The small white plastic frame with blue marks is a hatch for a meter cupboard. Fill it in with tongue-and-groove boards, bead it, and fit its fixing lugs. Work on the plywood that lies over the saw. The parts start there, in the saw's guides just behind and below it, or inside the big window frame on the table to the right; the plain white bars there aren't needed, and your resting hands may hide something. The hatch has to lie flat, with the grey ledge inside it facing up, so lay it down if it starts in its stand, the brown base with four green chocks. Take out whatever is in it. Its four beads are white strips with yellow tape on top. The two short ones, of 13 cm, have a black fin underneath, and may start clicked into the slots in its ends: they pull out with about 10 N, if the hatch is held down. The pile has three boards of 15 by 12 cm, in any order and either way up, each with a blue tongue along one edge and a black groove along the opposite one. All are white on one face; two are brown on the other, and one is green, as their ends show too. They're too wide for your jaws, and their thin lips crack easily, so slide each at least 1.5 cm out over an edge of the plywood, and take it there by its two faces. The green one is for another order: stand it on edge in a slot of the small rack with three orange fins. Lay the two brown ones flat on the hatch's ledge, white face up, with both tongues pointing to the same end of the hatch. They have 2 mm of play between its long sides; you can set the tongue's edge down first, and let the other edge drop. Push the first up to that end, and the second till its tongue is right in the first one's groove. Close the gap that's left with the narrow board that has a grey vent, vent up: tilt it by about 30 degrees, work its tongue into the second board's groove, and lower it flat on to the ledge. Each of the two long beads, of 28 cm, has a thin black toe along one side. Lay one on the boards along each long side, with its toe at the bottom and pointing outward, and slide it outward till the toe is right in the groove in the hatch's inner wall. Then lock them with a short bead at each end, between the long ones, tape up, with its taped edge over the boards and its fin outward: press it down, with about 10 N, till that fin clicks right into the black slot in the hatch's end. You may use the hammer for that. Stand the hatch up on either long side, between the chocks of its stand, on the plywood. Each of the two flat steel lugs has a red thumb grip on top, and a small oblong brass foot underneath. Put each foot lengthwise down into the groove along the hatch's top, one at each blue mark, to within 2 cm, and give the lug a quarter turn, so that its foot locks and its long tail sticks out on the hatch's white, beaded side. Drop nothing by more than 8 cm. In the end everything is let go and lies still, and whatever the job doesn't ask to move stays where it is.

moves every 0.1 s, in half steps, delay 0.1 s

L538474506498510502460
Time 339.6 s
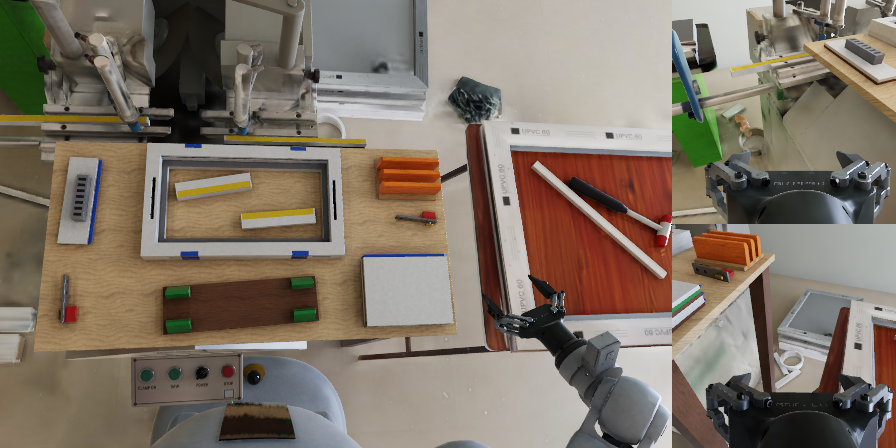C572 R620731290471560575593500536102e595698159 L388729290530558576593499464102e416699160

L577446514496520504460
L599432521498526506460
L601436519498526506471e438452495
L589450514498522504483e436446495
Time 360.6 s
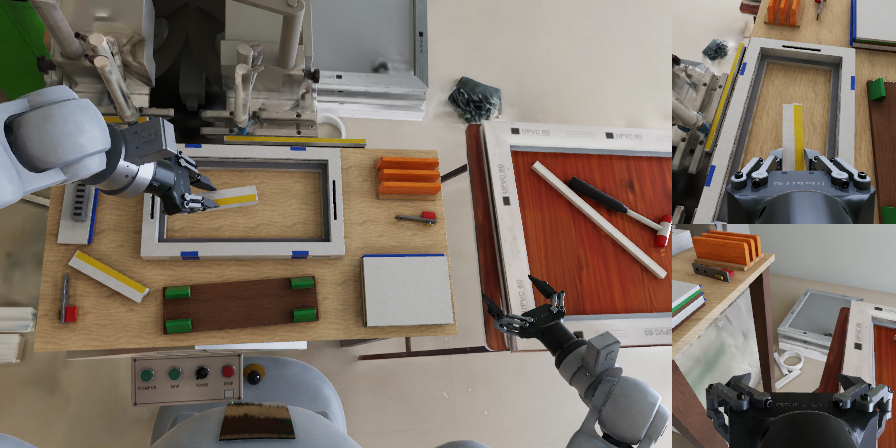C572 R620731290471560575593500536102e595698159 L487702313549587510520500402026e391590255

L524490425500506498490e505472472
L520496425500506500490
L520502423500506500490
L522504423500506500490
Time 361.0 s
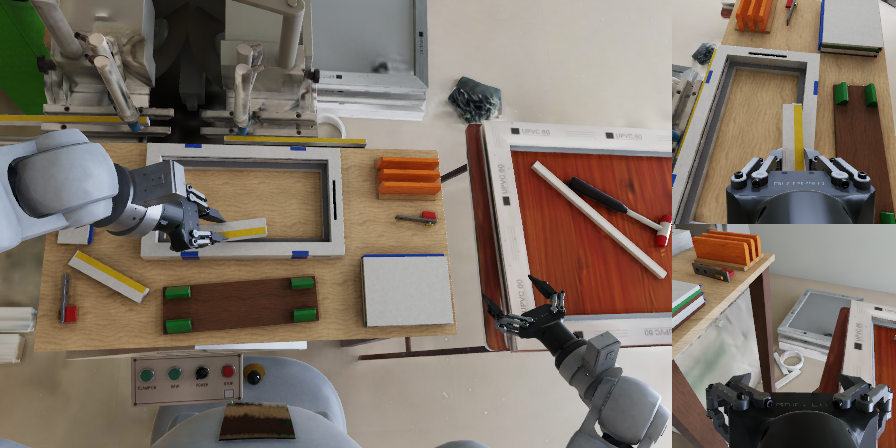C572 R620731290471560575593500536102e595698159 L491701299550586509516500401026e391586250

L522508423498506500490e509482486
L522512425500506500490e516478491
L517516431500506500490
L512510451
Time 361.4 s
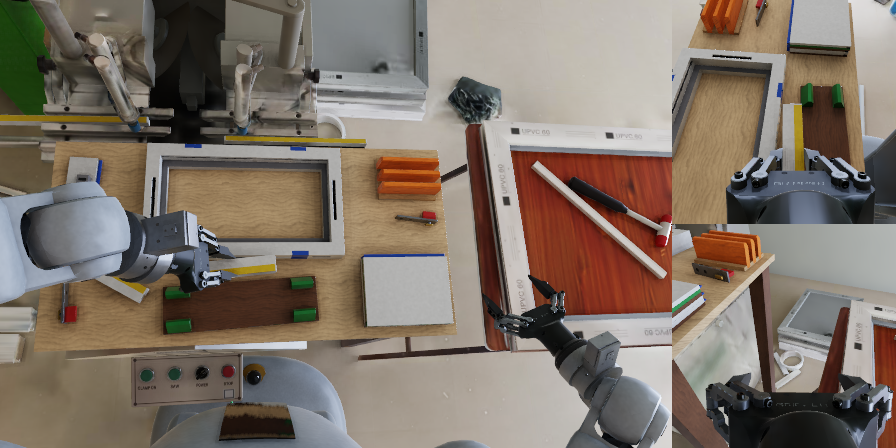C572 R620731290471560575593500536102e595698159 L495703285550586507513500401026e392583248

L508516466
L511524471e519492515
L510526465498504500490e521490519
L505522472
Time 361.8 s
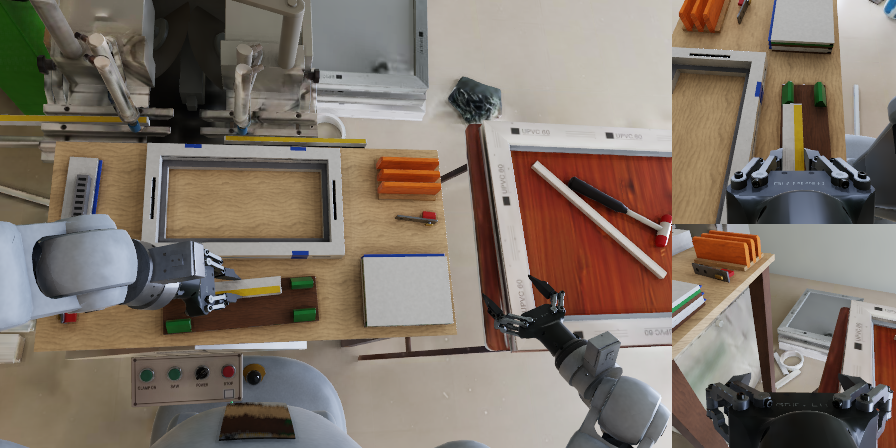C572 R620731290471560575593500536102e595698159 L497706279551586507512500401026e393583249

L503518480
L503514482
L503508488
L502508494
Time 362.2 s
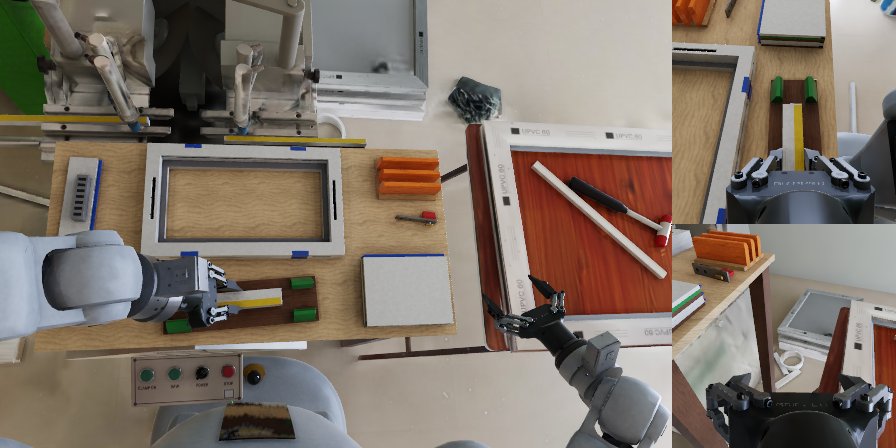C572 R620731290471560575593500536102e595698159 L498710275550586505511500401026e395583252

L502510498
L502512498
L500512498
L500510498
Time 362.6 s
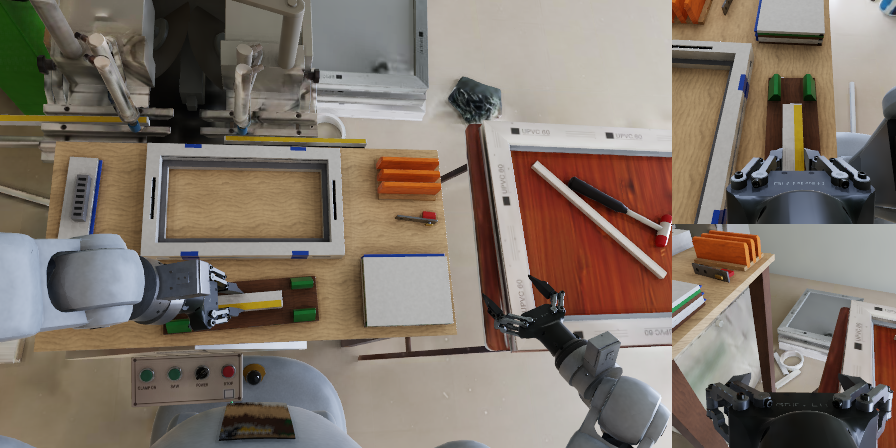C572 R620731290471560575593500536102e595698159 L498711275550586505511500401026e396584254

L500508500
L500504500
hold
hold
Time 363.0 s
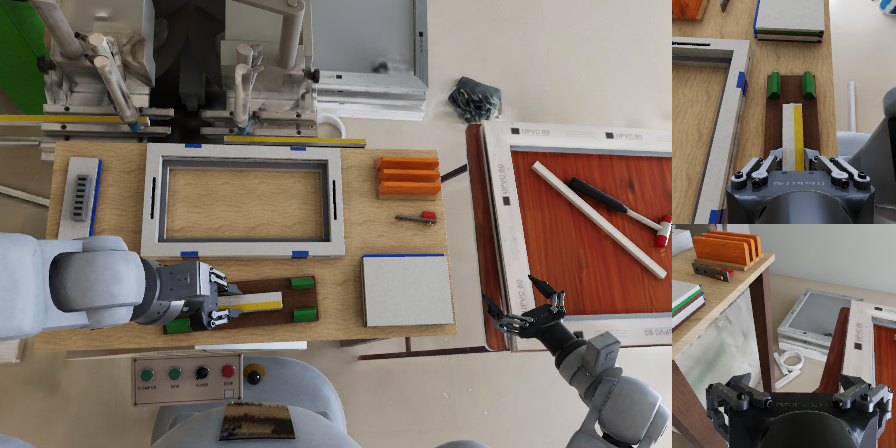C572 R620731290471560575593500536102e595698159 L498713274550586505511500401026e396584255

hold
L500500500502500500516
L500500500502500500516
L500500498500500500514
L500500498500500500505
hold
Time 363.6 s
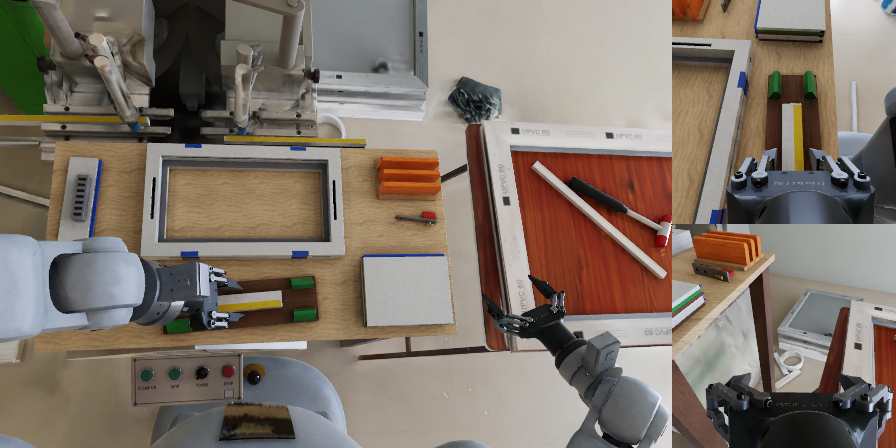C572 R620731290471560575593500536102e595698159 L498713275550586506511500401040e396584255

hold
hold
L502454498
L502410498
L504432506
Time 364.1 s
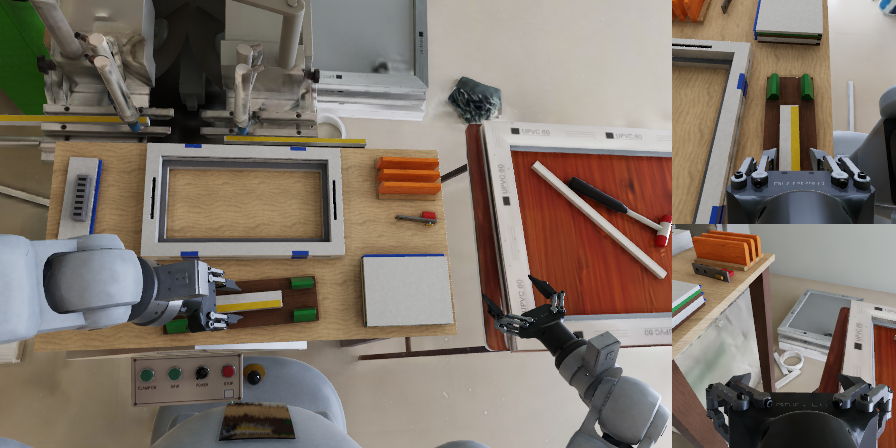C572 R620731290471560575593500536102e595698159 L498707274550587505511499401041e395582252

L502478506
hold
hold
R490496510492488506460
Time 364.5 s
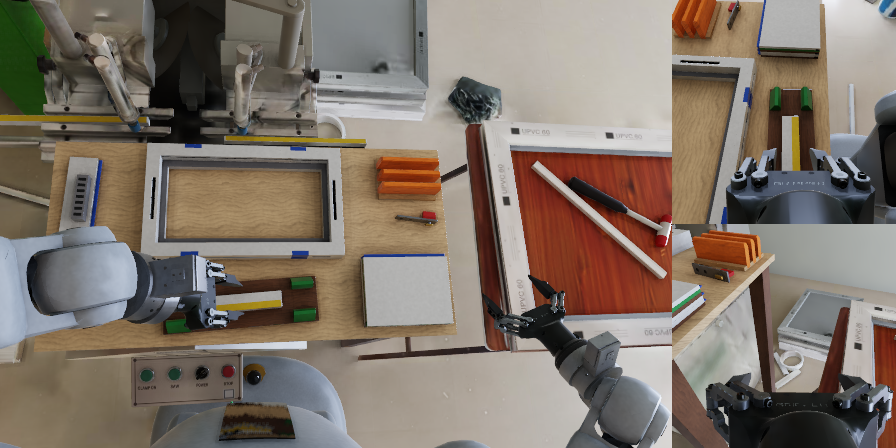C572 R620731290471560575593500536102e597698160 L498702274550586506511500401041e393580245

R481492519483476513460
R479486527479472513460
R479488527479472513460e623426554
R477488527479472513460e621410560
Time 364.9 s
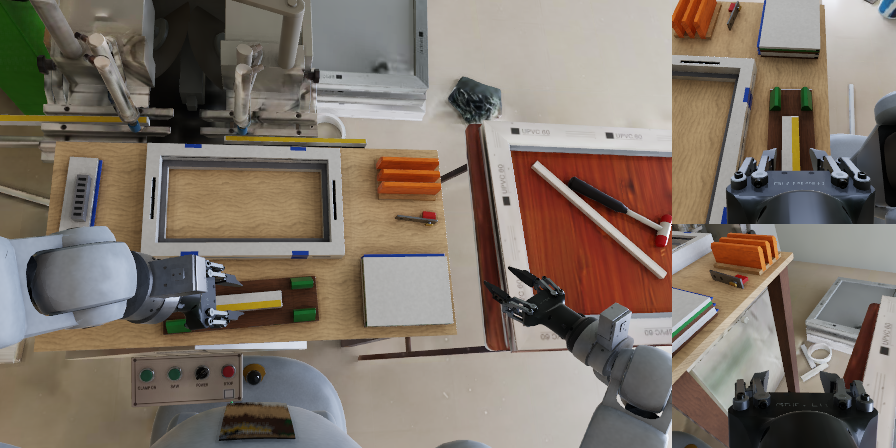C572 R615728294454564561586514550055e612692168 L498702274550586506511500401041e393580245

R479494523475472511460
R475488523473474511467
R475482527475476511481e587404594
R471478527472478509495e581384600
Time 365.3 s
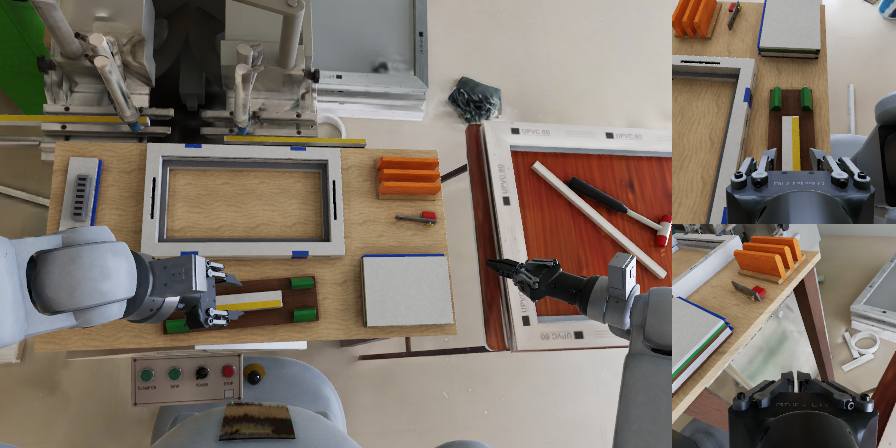C572 R609725299437567539572531562003e633675184 L498702274550586506511500401041e393580245

R471484521468478508500
R463474518466482506500
R463470516464484504500
R452460508464488500500e507292640
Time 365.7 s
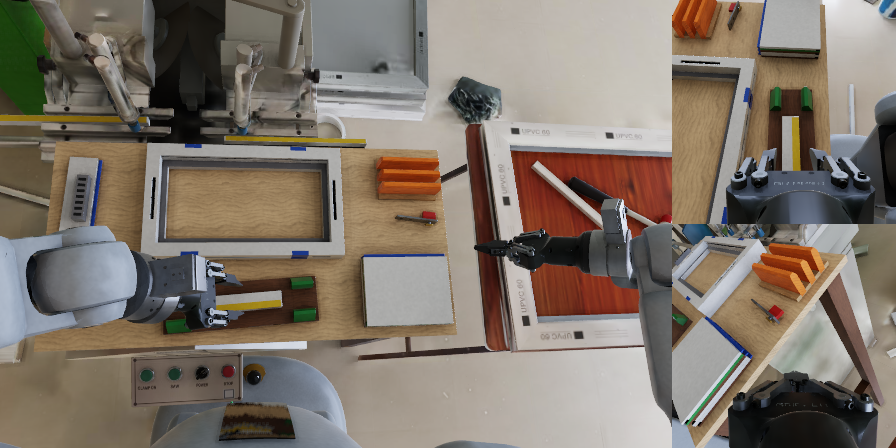C572 R600718304427566515559551563000e645650206 L498702274550586506511500401041e393580245

R458462496458490492500
R435456489460494494500
R427452487462500492500
R425460488468504494500e434366589
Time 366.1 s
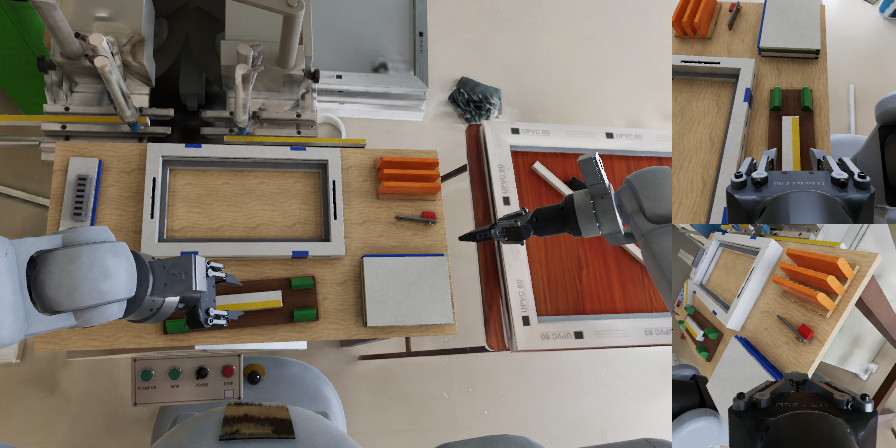C572 R588708304427568493558566548000e642618229 L498702274550586506511500401041e393580245

R443480485473504489500
R457494480475504489500
R473496487486502495500e448440547
R479504489490502494500e456456538
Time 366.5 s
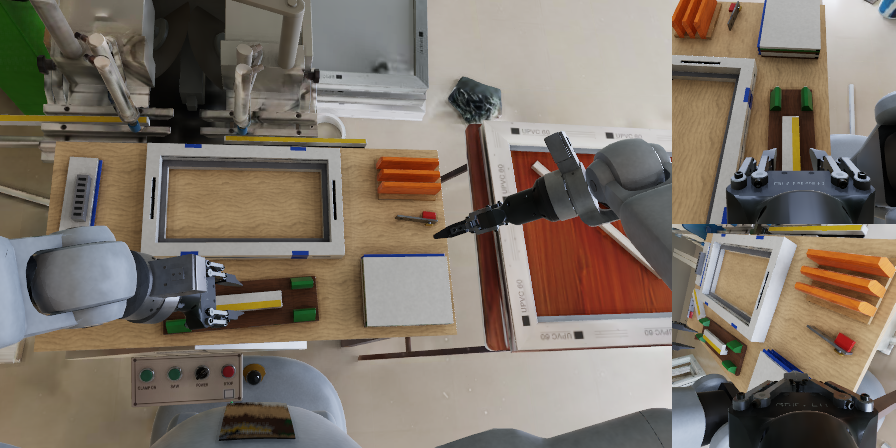C572 R576703303430569484562571535000e631598242 L498702274550586506511500401041e393580245

R477510489488504495500
R475508489488504495500
R478504493492504496500e461470530
R484504493494502496500e455468532
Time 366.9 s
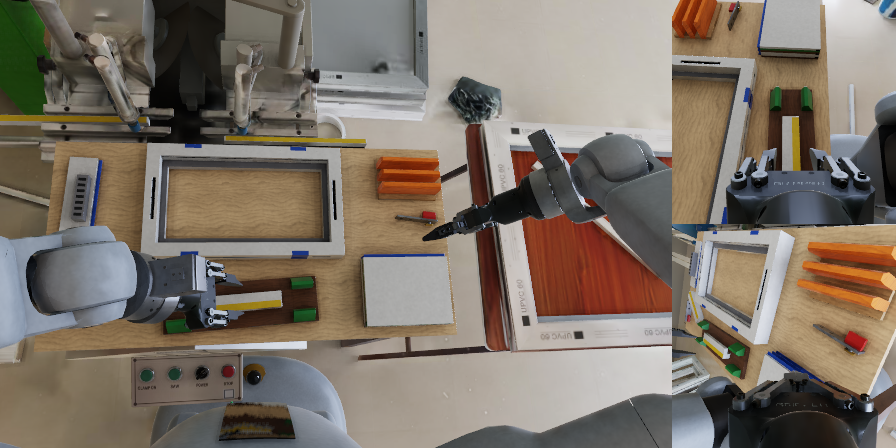C572 R571703302431570482565571527000e624592248 L498702274550586506511500401041e393580245

R490506490494500496500
R492506492494502498500
R490504494494502498500e457478530
R490502496e444470537
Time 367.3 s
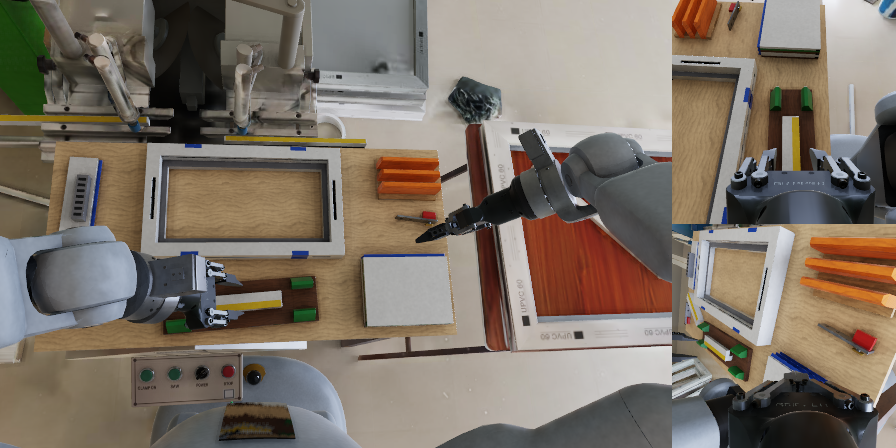C572 R568704301432570480566571524000e618588253 L498702274550586506511500401041e393580245

R494504494496500496500
R496504494
R498504494e471488517
R500502496e473490517
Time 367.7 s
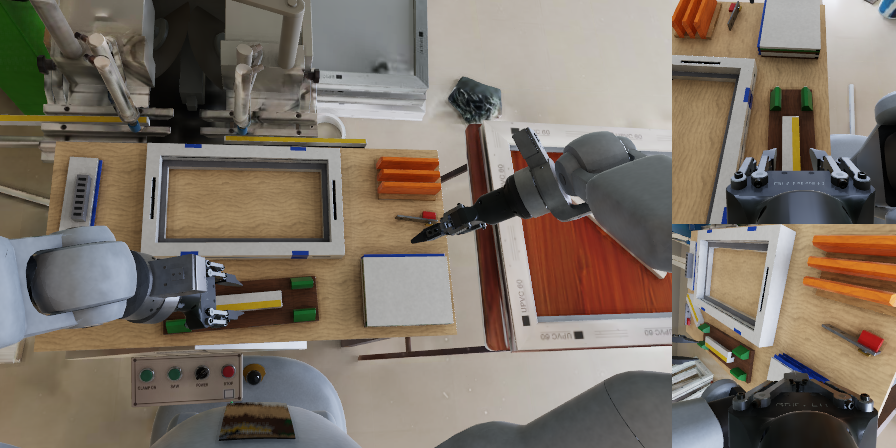C572 R566704301432570479567571522000e611584257 L498702274550586506511500401041e393580245

R502504496
hold
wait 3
R500530498498502500500
R502560496
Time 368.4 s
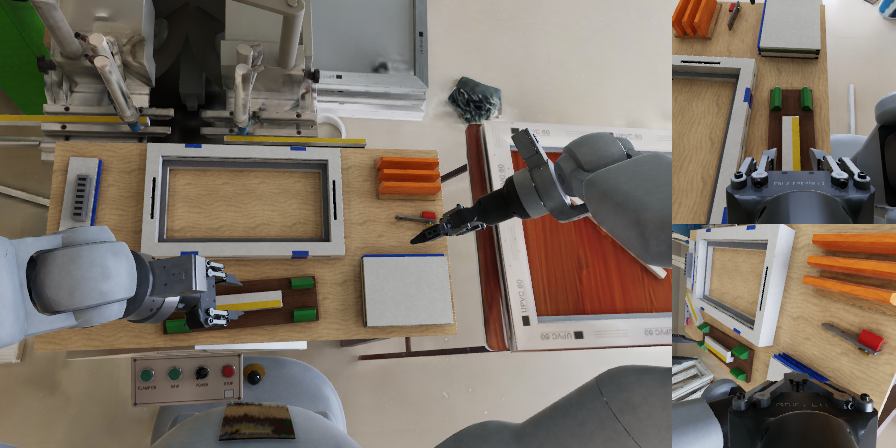C572 R566705300432571479567571522000e607583260 L498702274550586506511500401041e393580245

R502554496e480524545
R499524486e467500530
R505508472
R502502464
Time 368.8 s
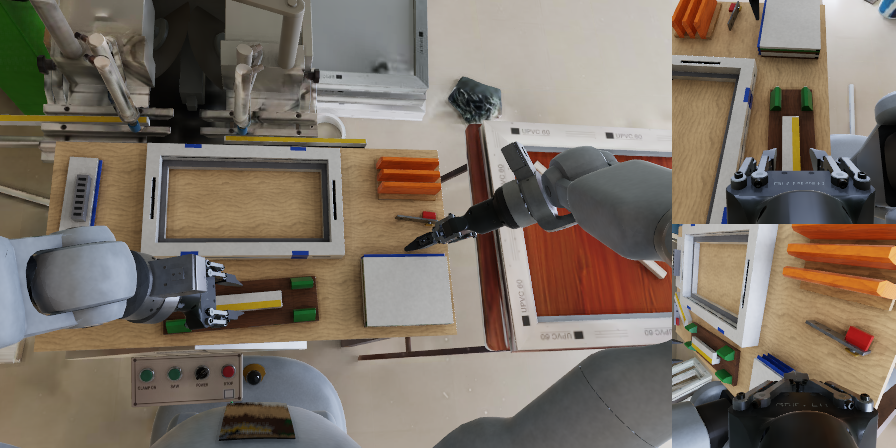C572 R566713298432570479567571521000e605586266 L498702274550586506511500401041e393580245

R502500466e484484497
R502500466e480484499
R502500464
R500498466
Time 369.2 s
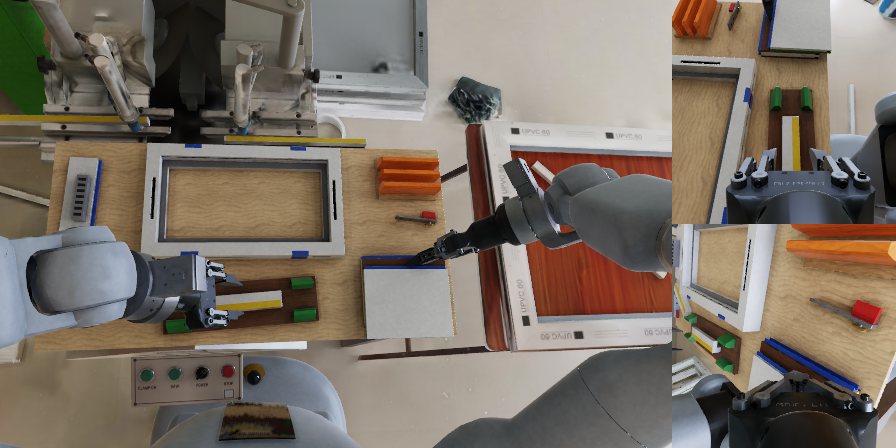C572 R567713292432570479567571521000e603583264 L498702274550586506511500401041e393580245

R500498466
R500460490
R499420514e467454472
R501442522e469466481
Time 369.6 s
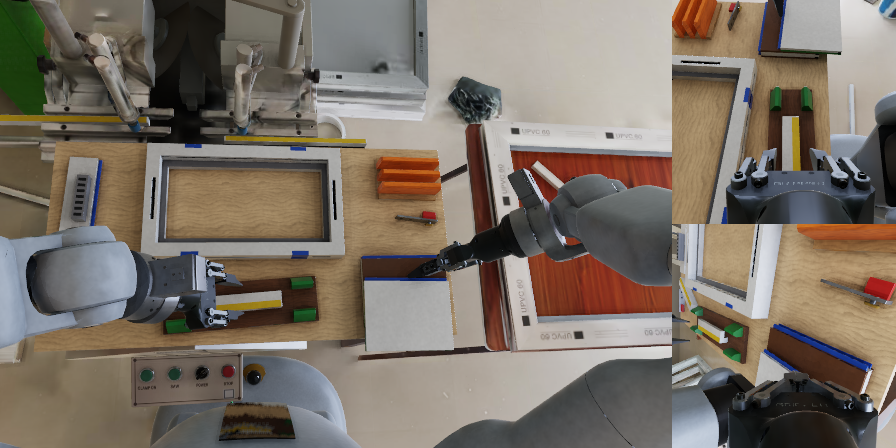C572 R566708288432570478567572520000e602580261 L498702274550586506511500401041e393580245

R506484510
hold
hold
hold
